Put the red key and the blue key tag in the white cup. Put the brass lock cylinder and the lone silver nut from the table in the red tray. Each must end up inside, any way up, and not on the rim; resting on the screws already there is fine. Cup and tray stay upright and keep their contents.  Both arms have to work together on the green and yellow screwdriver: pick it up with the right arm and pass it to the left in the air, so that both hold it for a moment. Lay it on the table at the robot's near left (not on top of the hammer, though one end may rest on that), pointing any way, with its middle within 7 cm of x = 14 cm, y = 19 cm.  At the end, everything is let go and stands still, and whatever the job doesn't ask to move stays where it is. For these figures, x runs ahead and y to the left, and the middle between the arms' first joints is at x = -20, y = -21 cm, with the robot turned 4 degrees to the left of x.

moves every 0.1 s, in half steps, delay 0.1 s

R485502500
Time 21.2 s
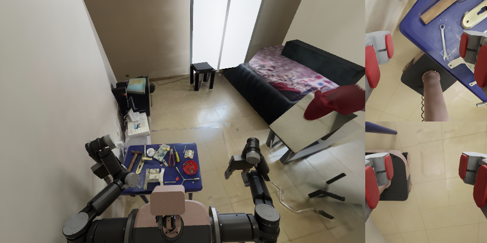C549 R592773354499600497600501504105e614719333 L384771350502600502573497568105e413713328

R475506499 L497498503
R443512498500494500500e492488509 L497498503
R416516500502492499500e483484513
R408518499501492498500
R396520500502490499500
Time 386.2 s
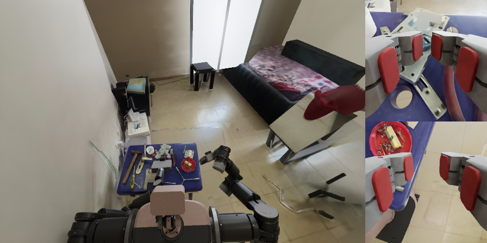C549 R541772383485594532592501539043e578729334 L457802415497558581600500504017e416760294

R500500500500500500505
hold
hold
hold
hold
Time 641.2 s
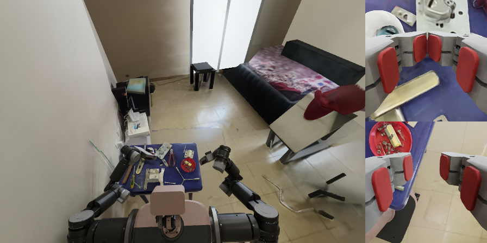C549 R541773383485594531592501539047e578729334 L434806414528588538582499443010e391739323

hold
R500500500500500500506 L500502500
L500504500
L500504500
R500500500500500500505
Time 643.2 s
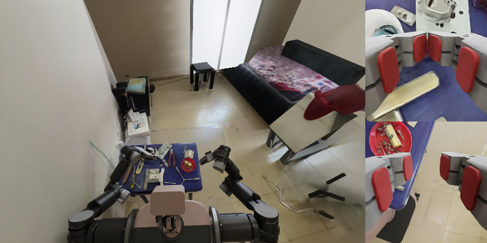C549 R541773383485594531592501539048e578729334 L434806414528588538582499443010e391740322

hold
R500500500500500500505
hold
hold
hold
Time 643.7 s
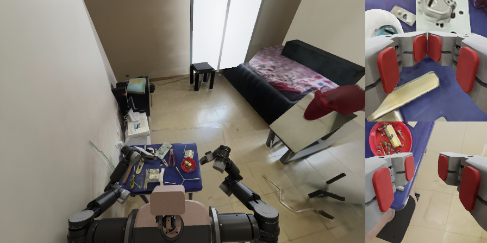C549 R541773383485594531592501539046e578729334 L434806414528588538582499443010e391740322

hold
hold
hold
R500498500500500500505
hold
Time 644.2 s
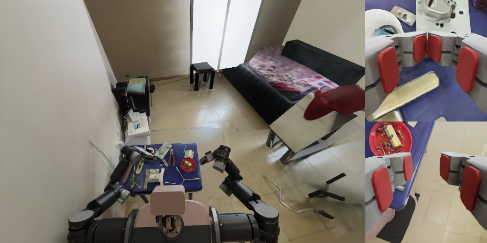C549 R541773383485594531592501539046e578729334 L434806414528588538582499443010e391740322

hold
R500500500500500500506
hold
hold
hold
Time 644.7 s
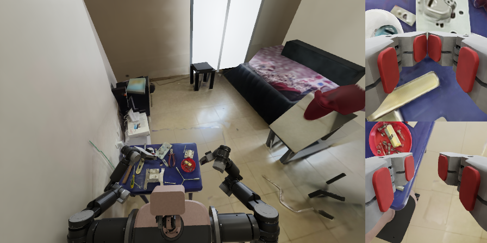C549 R541772383485594531592501539048e578729334 L434806414528588538582499443010e391740322

hold
hold
hold
hold
hold
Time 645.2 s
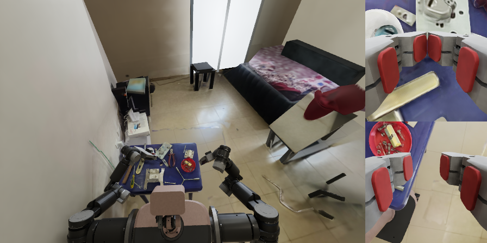C549 R541773383485594531592501539047e578729334 L434806414528588538582499443010e391740322

hold
R500500500500500500505
hold
L500496500
R500500500500500500505 L500494500
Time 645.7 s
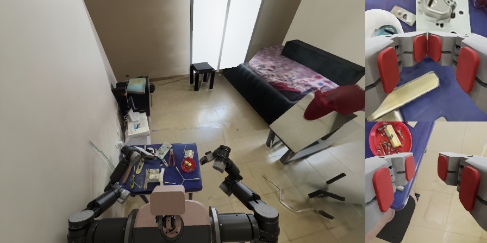C549 R541772383485594531592501539045e578729334 L434806414528588538582499443010e391740322

L500494500
hold
hold
L498498501
L496498501
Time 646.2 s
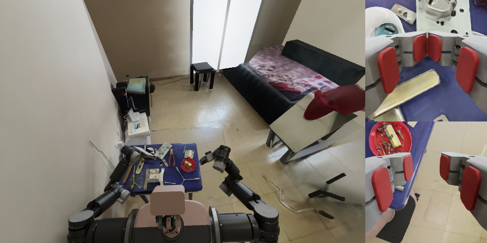C549 R541772383485594531592501539046e578729334 L434806414527589537582499443010e391740323

L497498503
R500500500500500500506 L497500503
hold
L498500501
L497498503
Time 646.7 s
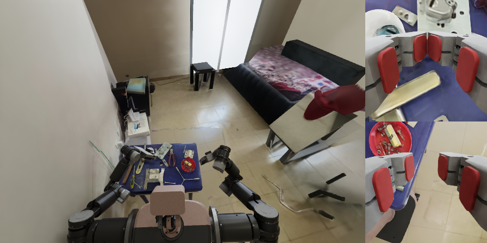C549 R541772383485594531592501539048e578729334 L434806414528588538582499443010e391739323

L497498503
L497500503
L497500503
hold
hold
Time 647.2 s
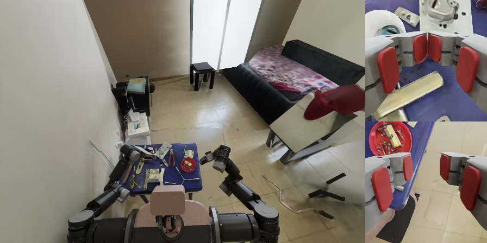C549 R541772383485594531592501539046e578729334 L433806415528588538582499443010e390739323

L499500498
R500500500500500500505 L501500498
L503500497
L503502497
L503502497
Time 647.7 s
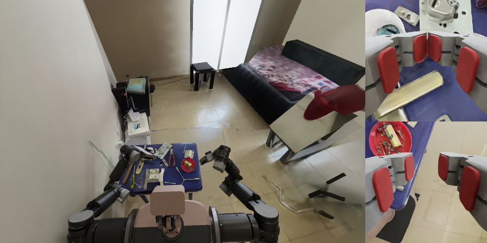C549 R541772383485594531592501539045e578729334 L433806415528588538582499443010e390739323

L503500497
L505500496
L506500498
R500500500500500500505 L504502499
hold
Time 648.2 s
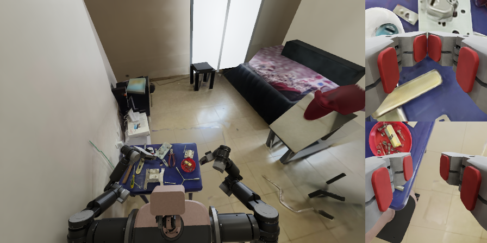C549 R541772383485594531592501539047e578729334 L433806414527588538582499443010e391739323

hold
R500500500500500500505
hold
hold
hold
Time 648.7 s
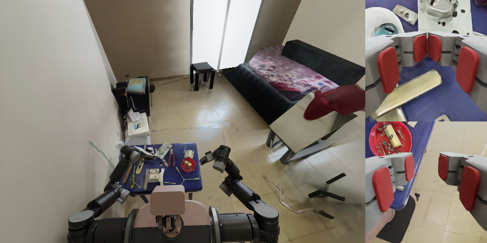C549 R541772383485594531592501539046e578729334 L433806414527589538582499443010e391739323

hold
L499502498
hold
R500500500500500500505
L500502500
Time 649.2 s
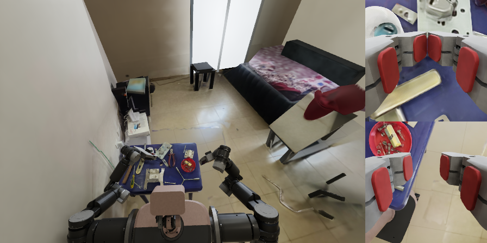C549 R541772383485594531592501539047e578729334 L434806414527589538582499443010e391740323

L500504500
R500500500500500500505
L500502500
L500504500
L499504498
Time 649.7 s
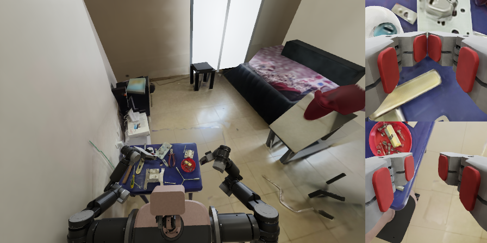C549 R541772383485594531592501539045e578729334 L434807414528588538582499443010e391740322

L499504498
hold
L500502500
R500500500500500500505 L500504500
L500500500
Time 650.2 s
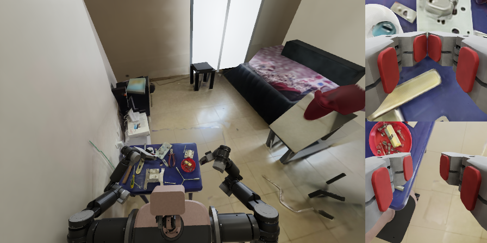C549 R541772383485594531592501539048e578729334 L434807414528588538582499443010e391740322

L500500500
hold
hold
hold
hold
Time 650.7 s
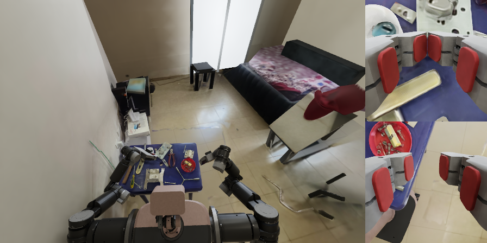C549 R541772383485594531592501539043e578729334 L434807414528588538582499443010e391740322

R500500500500500500505
hold
hold
hold
R500500500500500500505
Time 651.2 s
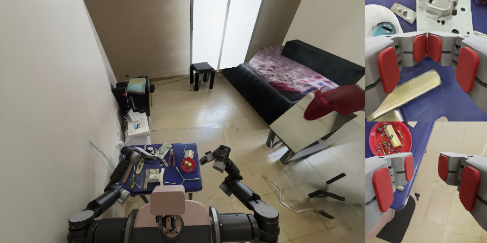C549 R541772383485594531592501539048e578729334 L434807414528588538582499443010e391740322

hold
hold
R500500500500500500505
hold
hold
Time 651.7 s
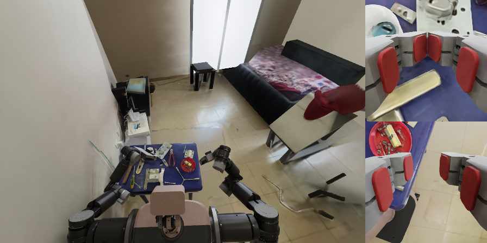C549 R541772383485594531592501539043e578729334 L434807414528588538582499443010e391740322

hold
hold
hold
hold
hold
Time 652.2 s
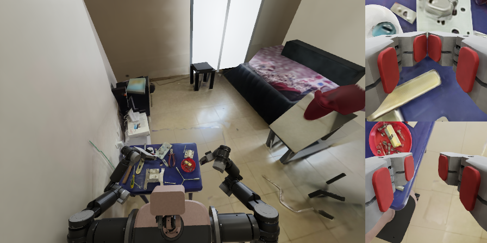C549 R541772383485594531592501539046e578729334 L434807414528588538582499443010e391740322

hold
hold
R500500500500500500506
hold
hold
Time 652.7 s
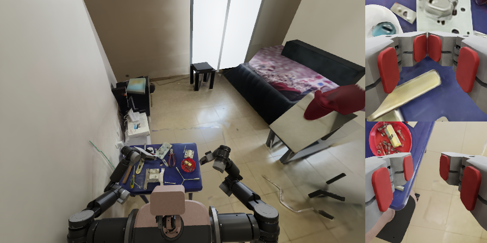C549 R541772383485594531592501539043e578729334 L434807414528588538582499443010e391740322

hold
hold
hold
hold
hold
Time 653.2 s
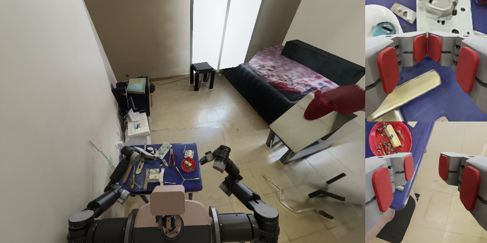C549 R541772383485594531592501539047e578729334 L434807414528588538582499443010e391740322

hold
hold
R500500500500500500505
hold
hold
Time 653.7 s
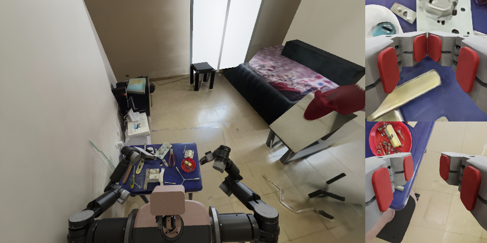C549 R541772383485594531592501539042e578729334 L434807414528588538582499443010e391740322

hold
hold
hold
hold
R500500500500500500505 L500502500
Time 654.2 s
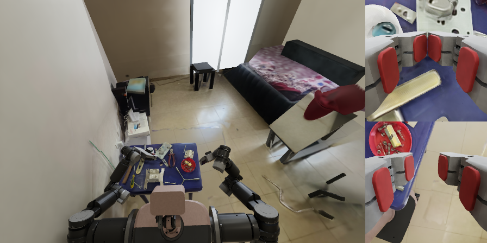C549 R541772383485594531592501539048e578729334 L434807414528588538582499443010e391740322

hold
L500502500
R500500500500500500505
hold
hold
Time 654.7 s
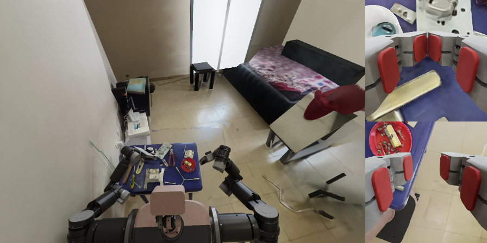C549 R541772383485594531592501539043e578729334 L434807414528588538582499443010e391740322

hold
hold
hold
hold
R500500500500500500505
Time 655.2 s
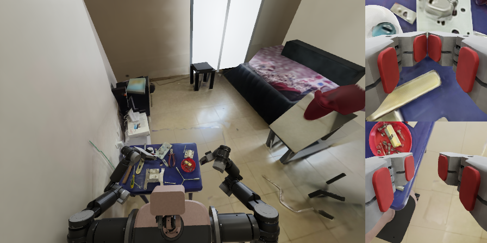C549 R541772383485594531592501539048e578729334 L434807414528588538582499443010e391740322

hold
hold
hold
hold
hold
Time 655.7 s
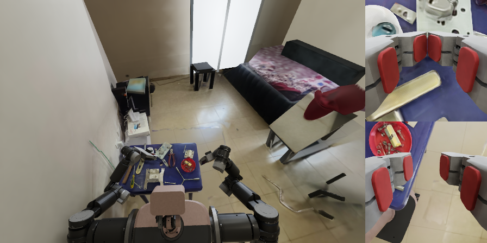C549 R541772383485594531592501539044e578729334 L434807414528588538582499443010e391740322

hold
R500500500500500500505
hold
hold
R500500500500500500505
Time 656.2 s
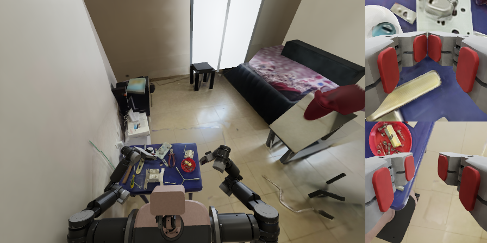C549 R541772383485594531592501539048e578729334 L434807414528588538582499443010e391740322

hold
hold
hold
hold
hold
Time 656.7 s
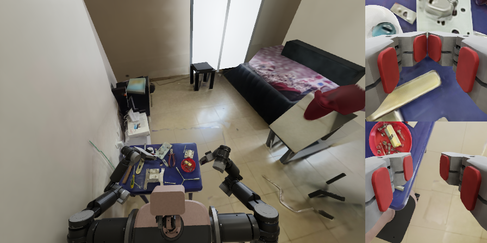C549 R541772383485594531592501539045e578729334 L434807414528588538582499443010e391740322

hold
R500500500500500500506
hold
hold
R500500500500500500505
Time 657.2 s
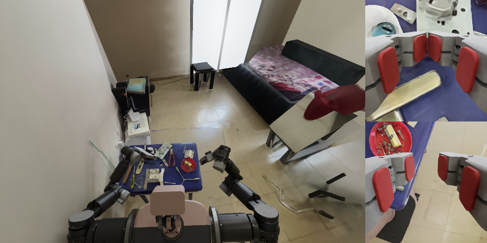C549 R541772383485594531592501539048e578729334 L434807414528588538582499443010e391740322

hold
hold
hold
hold
hold
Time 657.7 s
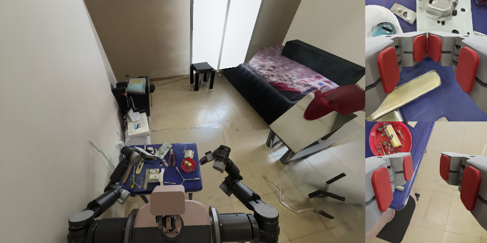C549 R541772383485594531592501539044e578729334 L434807414528588538582499443010e391740322

hold
hold
hold
hold
R500500500500500500505
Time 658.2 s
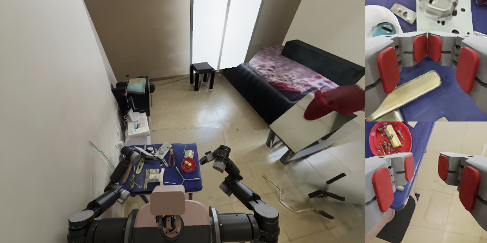C549 R541772383485594531592501539049e578729334 L434807414528588538582499443010e391740322

hold
hold
R500500500500500500505 L502500499
L503502497
hold
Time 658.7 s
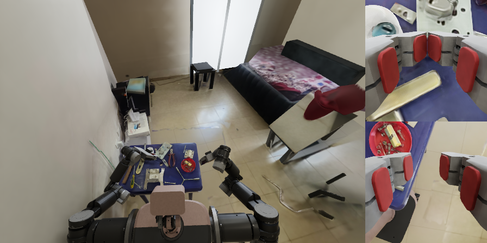C549 R541772383485594531592501539045e578729334 L434807414528588538582499443010e391740322

L504500499
L504500499
L503500497
L503500497
R500500500500500500505 L503502497
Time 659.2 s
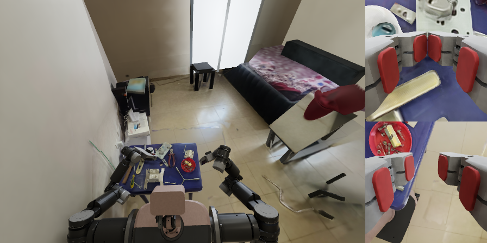C549 R541772383485594531592501539046e578729334 L434807414527588538582500443010e391741322

L503502497
L505500496
R500502500500500500505 L506500498
hold
L501500498
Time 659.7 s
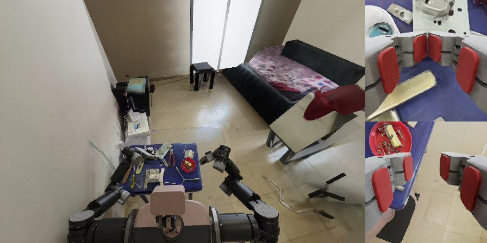C549 R541772383485594531592501539043e578729334 L435807413527588538582500443010e392741321

L503500497
L505502496
L505500496
hold
R500500500500500500505 L504500499
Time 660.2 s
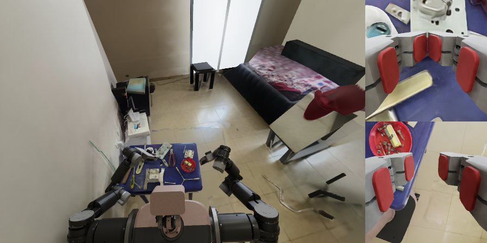C549 R541772383485594531592501539046e578729334 L436807413527588538582500443010e392742321

L503502497
L505500496
R500500500500500500505 L505500496
hold
hold
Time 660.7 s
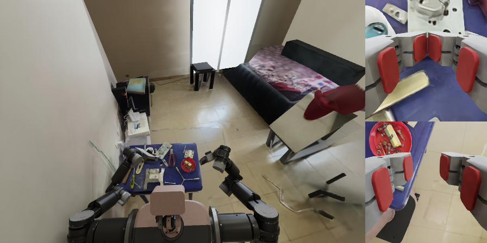C549 R541772383485594531592501539043e578729334 L437807412527588538582500443010e392742321

L503500497
L505500496
hold
hold
R500500500500500500505
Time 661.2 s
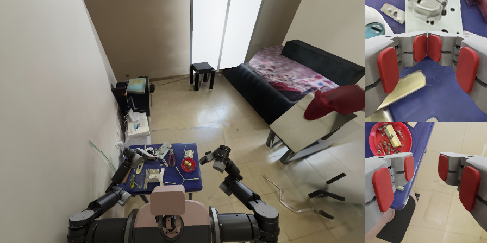C549 R541772383485594531592501539048e578729334 L437807412527588538582500443010e393742321

hold
hold
R500500500500500500505
hold
hold
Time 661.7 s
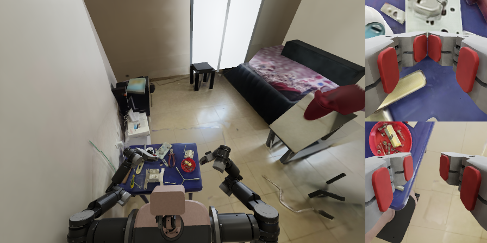C549 R541772383485594531592501539045e578729334 L437807412527588538582500443010e393742321

R500500500500500500505
hold
hold
hold
hold
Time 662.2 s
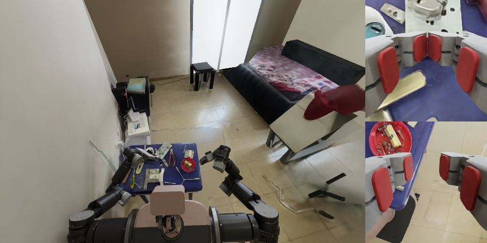C549 R541772383485594531592501539049e578729334 L437807412527588538582500443010e393742321

hold
hold
R500500500500500500505
hold
hold
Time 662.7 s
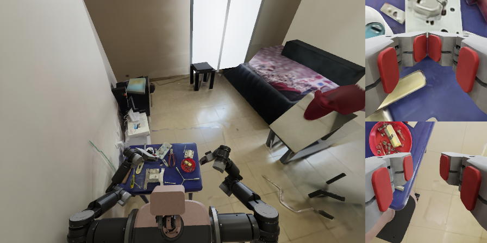C549 R541772383485594531592501539043e578729334 L437807412527588538582500443010e393742321

hold
hold
hold
hold
hold
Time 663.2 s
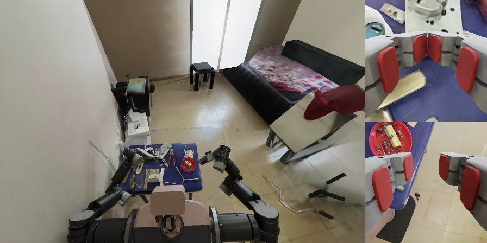C549 R541772383485594531592501539049e578729334 L437807412527588538582500443010e393742321

hold
hold
R500500500500500500505
hold
hold
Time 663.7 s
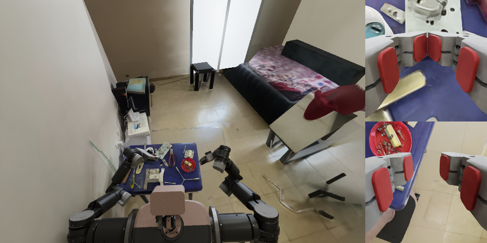C549 R541772383485594531592501539042e578729334 L437807412527588538582500443010e393742321

hold
hold
hold
hold
hold
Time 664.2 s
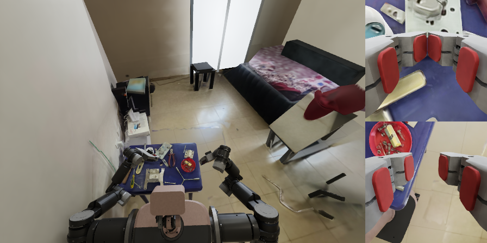C549 R541772383485594531592501539046e578729334 L437807412527588538582500443010e393742321

hold
hold
R500500500500500500505
hold
hold
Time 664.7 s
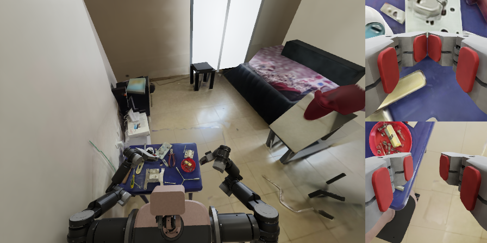C549 R541772383485594531592501539042e578729334 L437807412527588538582500443010e393742321

hold
hold
hold
hold
hold
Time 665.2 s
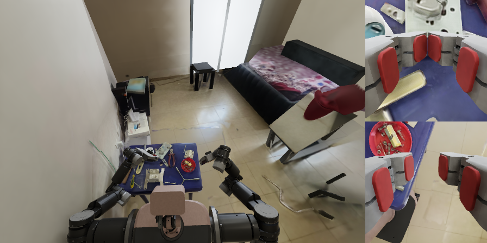C549 R541772383485594531592501539048e578729334 L437807412527588538582500443010e393742321

hold
hold
R500500500500500500506
hold
hold
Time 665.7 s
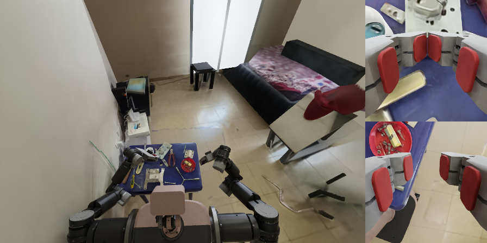C549 R541772383485594531592501539045e578729334 L437807412527588538582500443010e393742321

hold
hold
hold
L502500499
R500500500500500500505 L503500497
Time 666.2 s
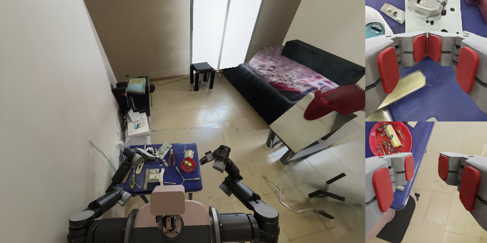C549 R541772383485594531592501539049e578729334 L438807412527588538582500443010e393742321

L503502497
hold
R500500500500500500505 L501500498
L500500500
L500500500
